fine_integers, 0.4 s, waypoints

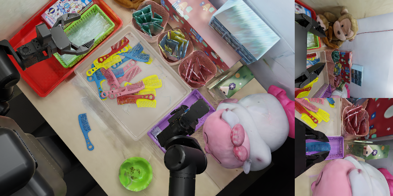R 540 -239 111, 45 0 -89, 2 -100 1, 37. L 469 221 226, 94 -17 -29, -17 -98 1, 94. Camera 400 -159 1262, 5 6 -100, 76 -66 0
54013,-23915,11073,30560,296,7246,3721,46893,22094,22567,24249,-2029,18073,9440

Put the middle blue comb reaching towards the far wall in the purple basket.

54202,-24737,6807,30566,222,7218,2614,46893,22094,22566,24249,-2029,18073,9440
